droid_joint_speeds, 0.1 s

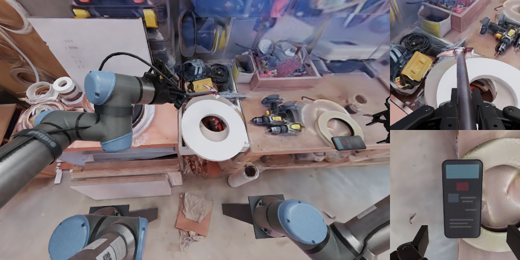R joints -137 -139 -52 101 -90 42, 313 -883 158, 0 0 -100, 100 0 0, 88. L joints -97 -82 -129 -22 54 38, 447 3 325, 42 -64 -65, -84 -54 -1, 19. Camera 72 1 808, 42 -5 -91, -6 -100 3

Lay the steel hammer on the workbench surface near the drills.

[0.00, 0.00, 0.00, 0.00, 0.00, 0.00, 0.00, -0.60, -0.50, 0.27, 0.36, 0.18, -0.25, 1.00]
